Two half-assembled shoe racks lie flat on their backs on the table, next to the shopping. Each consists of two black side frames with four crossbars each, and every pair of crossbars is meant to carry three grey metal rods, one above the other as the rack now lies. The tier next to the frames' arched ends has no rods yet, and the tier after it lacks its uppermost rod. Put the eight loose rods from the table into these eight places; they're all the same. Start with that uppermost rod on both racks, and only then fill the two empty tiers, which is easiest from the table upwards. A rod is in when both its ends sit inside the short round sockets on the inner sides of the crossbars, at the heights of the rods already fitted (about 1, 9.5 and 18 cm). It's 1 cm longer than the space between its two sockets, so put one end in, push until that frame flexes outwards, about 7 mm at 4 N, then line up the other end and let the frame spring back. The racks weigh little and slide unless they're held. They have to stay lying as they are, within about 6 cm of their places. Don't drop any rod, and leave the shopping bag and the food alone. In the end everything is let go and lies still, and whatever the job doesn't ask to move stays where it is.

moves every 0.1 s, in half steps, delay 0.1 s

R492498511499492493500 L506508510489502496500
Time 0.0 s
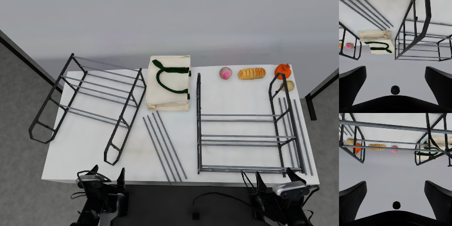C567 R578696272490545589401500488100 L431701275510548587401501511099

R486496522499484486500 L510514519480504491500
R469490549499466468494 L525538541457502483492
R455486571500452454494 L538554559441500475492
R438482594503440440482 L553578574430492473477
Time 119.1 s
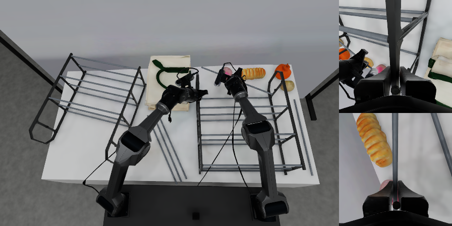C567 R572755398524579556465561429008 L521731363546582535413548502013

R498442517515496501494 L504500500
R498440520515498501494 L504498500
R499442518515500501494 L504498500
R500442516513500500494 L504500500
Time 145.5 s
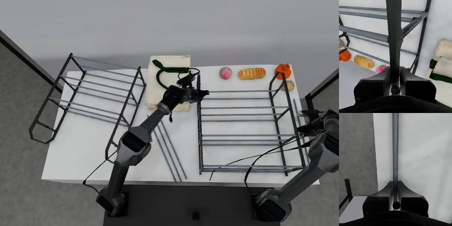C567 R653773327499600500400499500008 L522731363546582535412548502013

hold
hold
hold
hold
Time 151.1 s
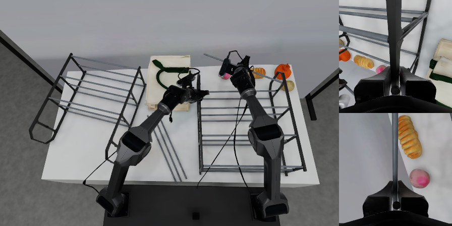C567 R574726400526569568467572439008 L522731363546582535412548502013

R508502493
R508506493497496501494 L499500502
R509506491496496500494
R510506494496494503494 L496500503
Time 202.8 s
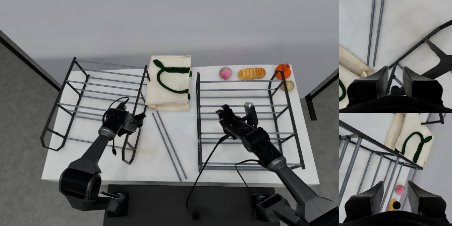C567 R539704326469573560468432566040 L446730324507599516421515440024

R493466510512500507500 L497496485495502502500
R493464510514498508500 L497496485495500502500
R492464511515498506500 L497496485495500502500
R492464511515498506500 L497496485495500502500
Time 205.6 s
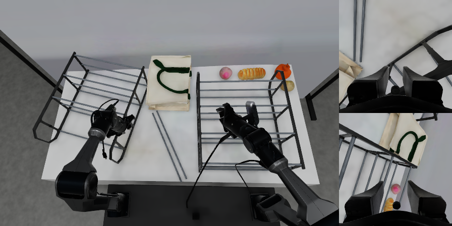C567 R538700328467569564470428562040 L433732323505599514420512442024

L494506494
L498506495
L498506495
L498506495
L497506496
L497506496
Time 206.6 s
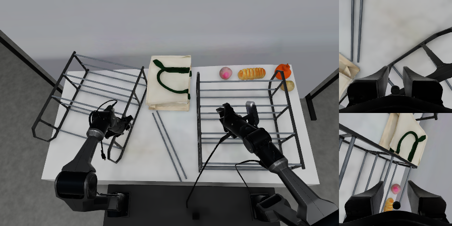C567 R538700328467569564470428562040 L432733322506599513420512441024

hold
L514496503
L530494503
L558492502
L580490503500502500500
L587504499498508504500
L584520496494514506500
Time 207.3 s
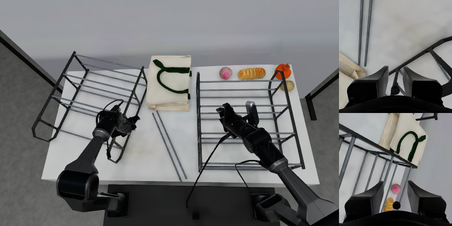C567 R538700328467569564470428562040 L443732322507599513419513443024

L593546489493520510500
L602562485490522510500
L610580482491520509500
L614594482490518506500
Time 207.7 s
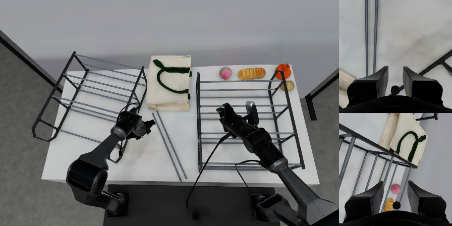C567 R538700328467569564470428562040 L459742318502600505412504452024

L603590486494516503500
L595582488495514502500
L569572494497508501500
L551570498
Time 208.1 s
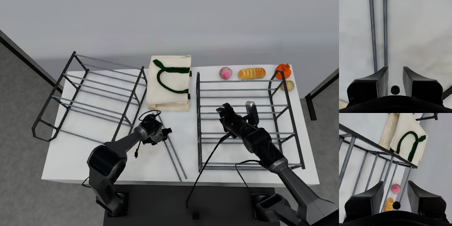C567 R538700328467569564470428562040 L473757314500600499409499460024

L530556503
L519544506
L511524504
L508512502
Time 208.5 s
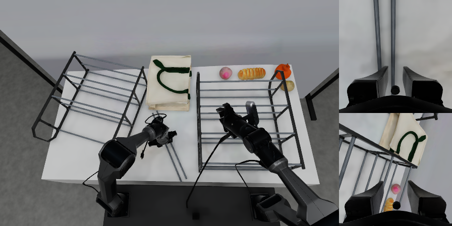C567 R538700328467569564470428562040 L476765314500600499409500459024

L504506500
L505504498
L504504497
L504504497
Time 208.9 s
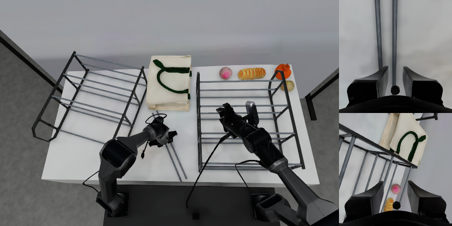C567 R538700328467569564470428562040 L476765315501600500409500459024

L503502499
hold
hold
hold
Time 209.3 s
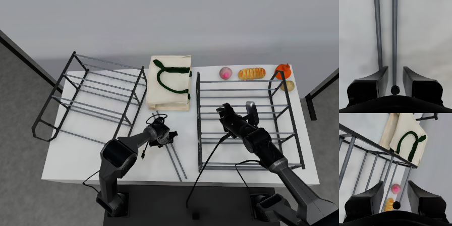C567 R538700328467569564470428562040 L476765314500600500409500459024

L502512501
L502524501
L502532501
L500534500
L499528497
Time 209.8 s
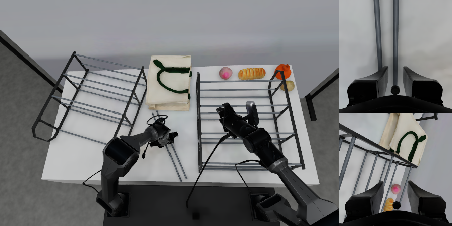C567 R538700328467569564470428562040 L477770315500600500409500459024

L499522497
L499514497
L498510499
L498508499
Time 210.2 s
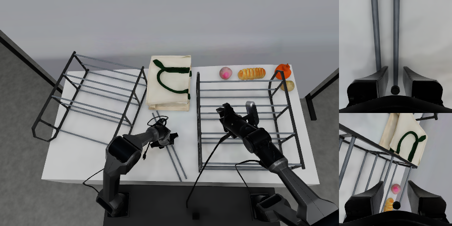C567 R538700328467569564470428562040 L477772315500600500409500459024

L498506499
L498504499500502500476
L496504498500502500475
L497504496500502500489
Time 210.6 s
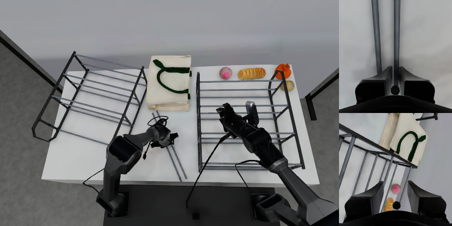C567 R538700328467569564470428562040 L477773315501600501409501460007

L496504495499502502493
L496504495499502502493
L496502495499502502493
L496502495
L496502495
L497502496
L496502495
L497502496
L497502496
L497502496
L497502496
hold
L502486496
L506472494501500498493
R486504501498496499500 L506452485
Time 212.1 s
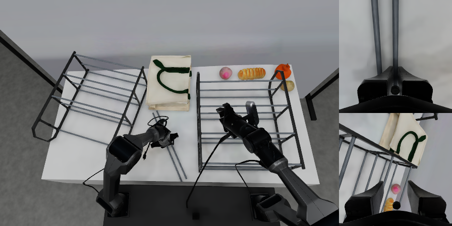C567 R538700328467569564470428562040 L477773314500600501408501460008

R469508503496492500500 L505432482504502497493
R437514507491484500500 L493406480506504494493
R412518507488480500500 L478390474507508495493
R380524507486474501500 L454374472510516494493
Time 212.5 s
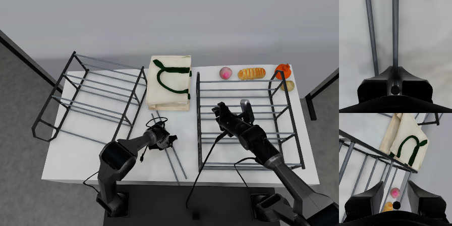C567 R530702330464572560465430562040 L474762309500600502407500464008

R361528509485470503500 L437368473513522493493
R348532508485468503500 L424364481519528494493
R343532508486468504500 L411364483523534499493
R341532507489468503500 L400370491525526500493
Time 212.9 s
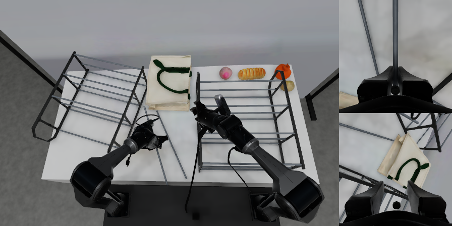C567 R507707332454576547454435561040 L463741307505599513403507477008

R341530504493468505500 L395376504525514500493
R341530504493468510500 L383388509521490495493
R341530507491468513500 L376400510514472492493
R343530499498470512500 L370410513513454484493
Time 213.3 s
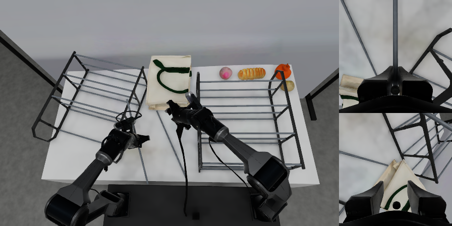C567 R480713335444576534446436555040 L443725306503598521403508478008

R345528491508472511500 L371414516513444480493
R347522467525474509500 L367422514513440480493
R346514453539476508500 L364430512514442483493
R356504447546478511500 L360442510514448487493
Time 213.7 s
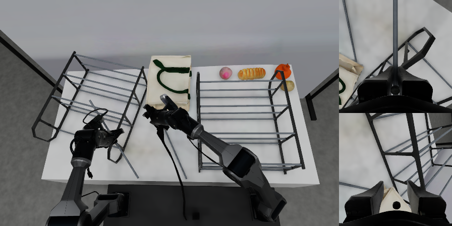C567 R455720330437571531441430540040 L420716307503597524417516447008

R368498446547480514500 L357454508512454491493
R393504467536486517500 L355478507507464490493
R412510486526492519500 L355500507500470491493
R440512506516496518500 L362528502496484491493
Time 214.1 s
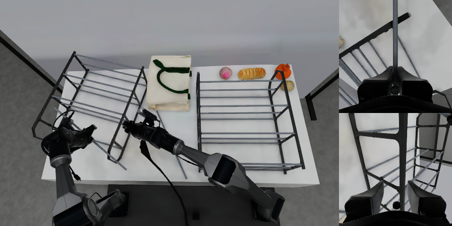C567 R435724322429560537442420518040 L396715305502597525433520428008

R458510514510500515500 L368546499491494491493
R477498513506500510500 L381566492488506489493
R487488507505500507500 L389578487488512489493
R492482502503500506500 L407580486490516490493
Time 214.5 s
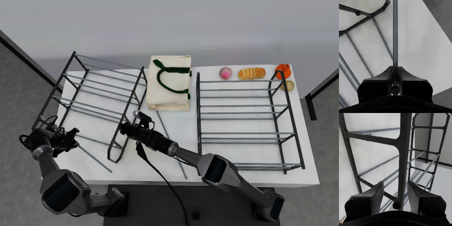C567 R431728324427556539445418515040 L378727303509598515435517426008

R495480502503500506500 L418578487493516492493
R495480502503500506500 L433564498500510496493
R495482502502500505500 L443554505503506499493
R496486500 L451534514506502506493
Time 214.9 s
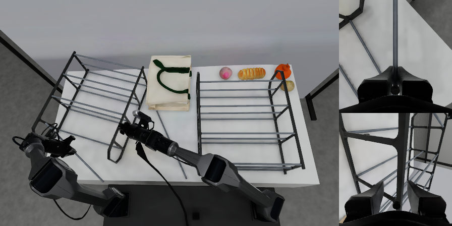C567 R431727324427555539446417515040 L369743298519598506430517430008

R498488499 L458520518508500507493
R498492499 L464502519510498507493
R500494500 L470490518510498507493
R501494498 L475482516510498507493
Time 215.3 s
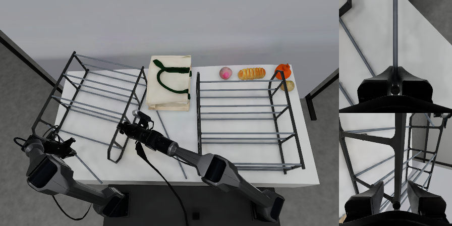C567 R430727324426554540446417514040 L366749298519598505429517432008

R501494498 L477480517508496507493
R500496500 L479480518508496507493
L480480516508496507493
L484484512506496506493
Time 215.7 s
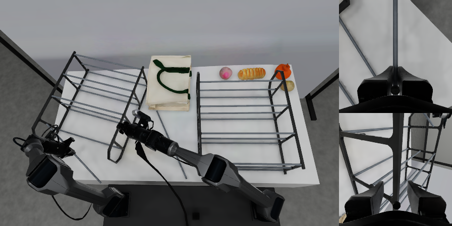C567 R430726324426554540447416514040 L364749299518598506429517432008

L491488509505498503493
L494490506
L498492504
L499496502
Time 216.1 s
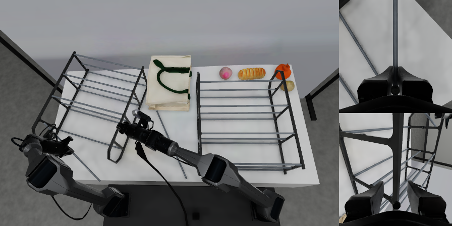C567 R430726324426554540447416514040 L363747300517598508429518432008

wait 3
L512510511499494497493
L524518522498488492493
L538540534495480488493
L552560542494476485493
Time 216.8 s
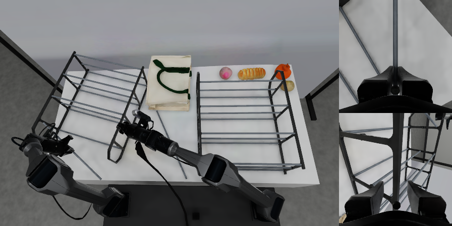C567 R430726324426554540447416514040 L365748303518598509433519428008

L542572532497482489493
L532576517498486492493
L519568503501492498493
L512560500503496504493
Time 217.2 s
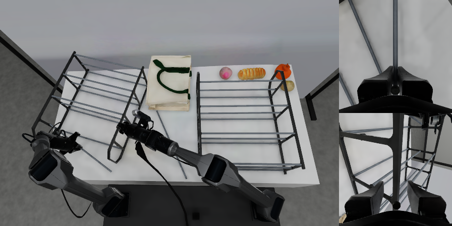C567 R430726324426554540447416514040 L369757307520597511440521422008

L510540499506498510493
L510524499508498514493
L508512498512498516493
L504504500515498519493
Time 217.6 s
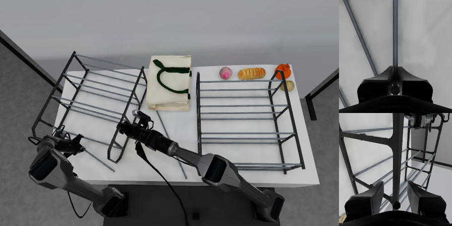C567 R430726324426554540447416514040 L370762307516598515442521421008

L503504504514498521493
L501508503514498521493
L501508503514498521493
L501508503515498519493
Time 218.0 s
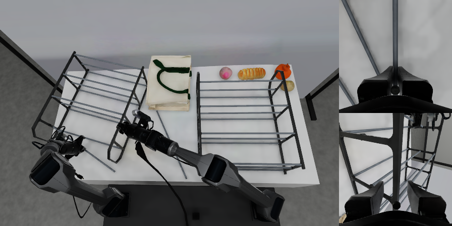C567 R430726324426554540447416514040 L371762307504597524442522422008

L501506503511498517493
L500506500509498516493
L500506500505498512493
L500506500502500508493
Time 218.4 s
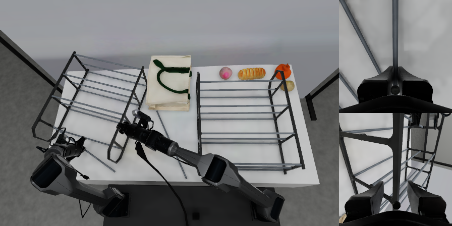C567 R430726324426554540447416514040 L371762307497595530442522422008

L500492500499500502493
L503478499
L503464495494504494493
L505456491490510490493
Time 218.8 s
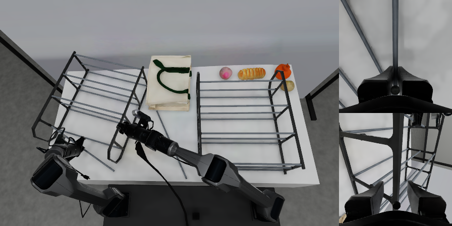C567 R430726324426554540447416514040 L369759307495595530442522421008

L502460483483516486493
L498464478480520487493
L490470472478520486493
L486472472478518486493
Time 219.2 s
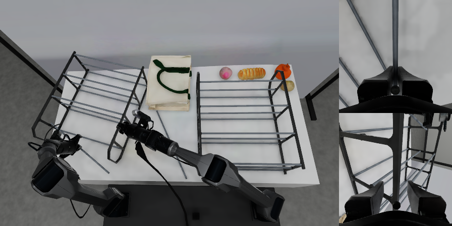C567 R430726324426554540447416514040 L368751306503597523436520426008

L482478470479518484493
L481486467477518483493
L487494470480516482493
L491498475483514486493
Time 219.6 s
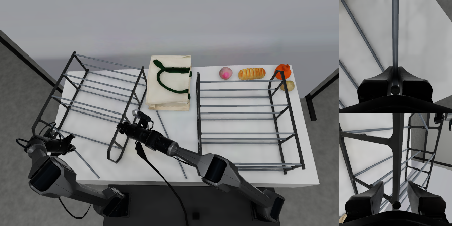C567 R430726324426554540447416514040 L364746303512598514431518430008

L499504481488510489493
L503508486492506493493
L504510489494504494493
L503510490495502497493
